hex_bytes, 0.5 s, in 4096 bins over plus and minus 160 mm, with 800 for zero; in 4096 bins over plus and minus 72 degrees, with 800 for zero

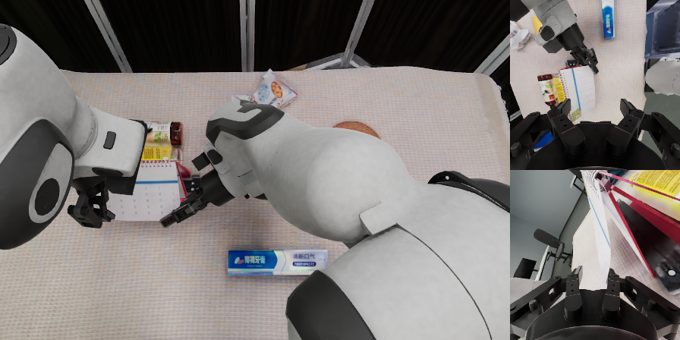R -177 766 191, -81 44 -38, 15 79 59, 40. L -222 544 181, -2 100 -1, -11 -1 -99, 85. Camera 853, 0 93 36, 100 -1 0

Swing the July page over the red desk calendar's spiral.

9654826B695F8FBBC8875800800800800800800003
